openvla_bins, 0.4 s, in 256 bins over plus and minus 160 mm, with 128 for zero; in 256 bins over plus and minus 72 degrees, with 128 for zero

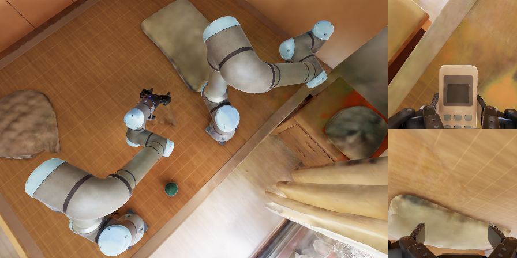R -176 -200 1077, 23 -54 81, -95 -29 7, 88. L 539 -314 1096, 9 26 96, -98 -15 13, 51. Camera 1141, 0 -25 -97

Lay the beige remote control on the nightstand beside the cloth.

128 128 128 128 128 128 255 235 230 139 131 134 175 33
